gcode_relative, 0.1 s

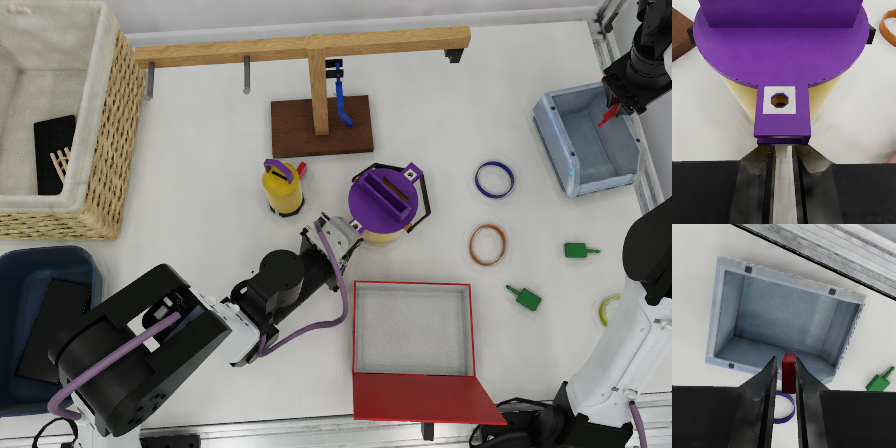R 456 -454 154, 18 -46 -87, -92 -40 2, 10. L 312 -41 39, 64 -74 -22, -76 -66 1, 8. Camera 68 -4 811, 33 -1 -94, -7 -100 -1

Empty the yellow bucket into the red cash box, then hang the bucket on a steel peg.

T1 G91 G1 X-0.3 Y-0.4 Z0.0 A0.0 B0.0 C0.0 S0.0
T2 G91 G1 X0.0 Y0.0 Z0.0 A0.0 B0.0 C0.0 S0.0
